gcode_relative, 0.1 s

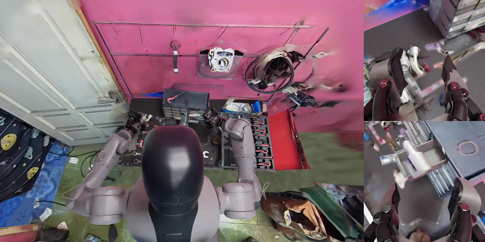R 468 -179 224, 54 67 -52, 81 -58 9, 73. L 498 194 147, 76 -45 -46, -51 -86 0, 50. Camera -20 -27 1283, 41 -2 -91, -3 -100 0

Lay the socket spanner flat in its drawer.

T1 G91 G1 X0.9 Y6.2 Z3.8 A0.0 B-0.6 C3.3 S63.2
T2 G91 G1 X0.0 Y0.0 Z0.0 A0.0 B0.0 C0.0 S49.9
